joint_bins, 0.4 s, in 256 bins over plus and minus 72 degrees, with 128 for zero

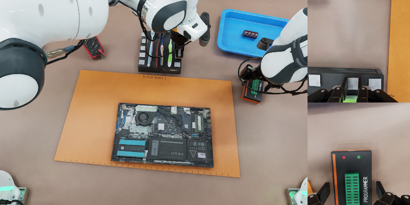R joints 38 14 -17 -150 14 163 27, 402 -389 17, -1 0 -100, -32 -95 0, 85. L joints -49 61 -4 -56 5 123 41, 526 -87 57, 5 -7 -100, -100 6 -6, 21. Camera -8 8 709, 43 1 -90, 2 -100 0

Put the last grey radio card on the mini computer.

128 128 128 128 128 128 128 244 128 128 128 128 128 128 128 0
